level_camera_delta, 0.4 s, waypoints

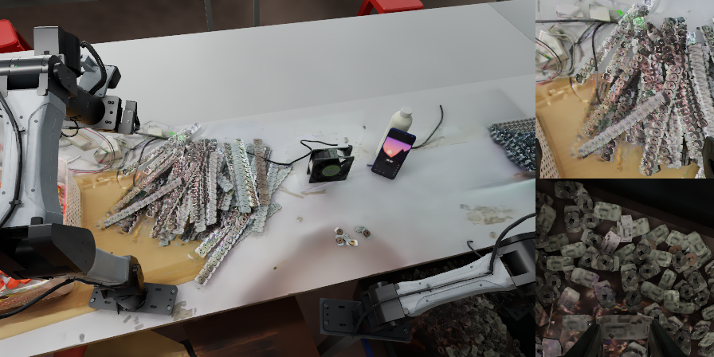R 686 965 250, 19 98 10, 53 -1 -85, 29. L -319 519 501, 4 87 49, 100 0 -9, 98. Camera 842, 2 82 57, 100 -3 0

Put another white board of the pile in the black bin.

R529562506505502495493 L500500500500500500500
